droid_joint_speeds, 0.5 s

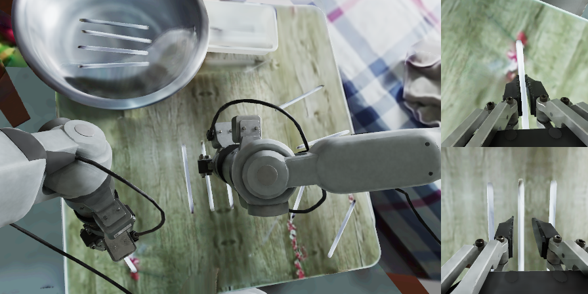R joints 0 65 -78 105 128 3 70, 353 -1 27, 25 2 -97, 8 -100 1, 26. L joints 0 -34 81 -105 10 -10 55, 191 179 11, -33 -21 -92, -53 84 0, 7. Camera 151 197 848, 27 -26 -93, -7 -97 25

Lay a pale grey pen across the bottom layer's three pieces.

[0.54, -0.75, -0.43, 0.13, -1.04, -1.25, -1.46, 0.74, -0.04, 0.06, -0.16, 0.11, -0.68, -0.05, 0.02, 1.00]
